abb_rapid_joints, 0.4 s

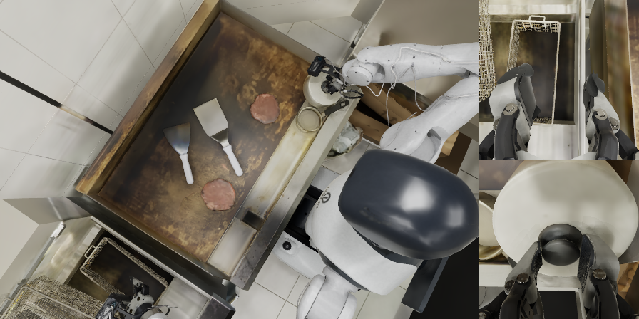R joints -53 29 39 -131 18 19 45, 263 -425 73, 23 0 -97, 0 -100 0, 38. L joints 100 -15 -117 -96 12 -1 -49, 491 543 211, 77 0 -64, 0 -100 0, 48. Camera 339 127 1209, 6 -11 -99, -86 -52 1
T_ROB_R: MoveAbsJ [-53.3,28.9,38.7,-131.0,17.7,18.6,45.2], vmax, fine, tool0;
T_ROB_R: g_MoveTo 38.4;
T_ROB_L: MoveAbsJ [99.7,-15.1,-117.2,-96.4,11.6,-1.2,-49.5], vmax, fine, tool0;
T_ROB_L: g_MoveTo 47.7;

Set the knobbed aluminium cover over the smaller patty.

T_ROB_R: MoveAbsJ [-61.7,18.4,65.8,-120.0,16.4,22.9,74.5], vmax, fine, tool0;
T_ROB_R: g_MoveTo 0.0;
T_ROB_L: g_MoveTo 48.2;
